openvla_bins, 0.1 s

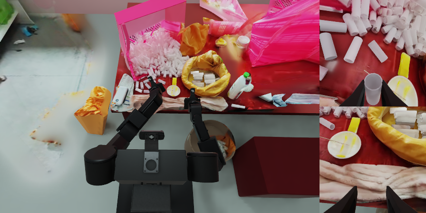R 201 -46 1249, -5 -35 94, 100 -5 3, 38. L -10 -145 1345, 9 -38 92, 87 -43 -26, 20. Camera 1198, 0 -48 -88

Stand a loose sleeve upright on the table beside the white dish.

128 128 128 128 128 128 97 130 128 128 141 121 143 44
